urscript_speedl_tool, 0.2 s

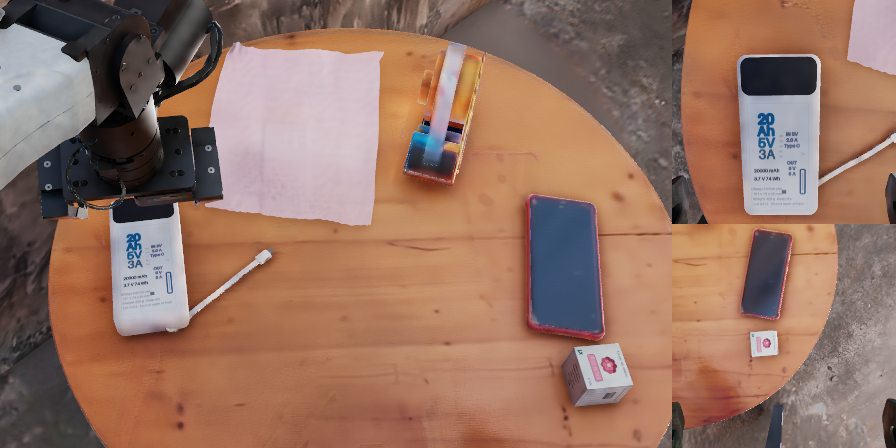R 336 397 281, -5 89 45, 100 2 6, 98. L -138 585 429, -5 97 24, 98 1 19, 98. Camera 707, 6 82 57, 100 -7 0

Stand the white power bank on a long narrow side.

speedl(in_tool([0.000, 0.000, 0.000, 0.00, 0.00, 0.00]), a=5) # right
rq_move(0) # right
speedl(in_tool([-0.014, -0.008, 0.088, -0.01, 0.01, 0.00]), a=5) # left
rq_move(0) # left
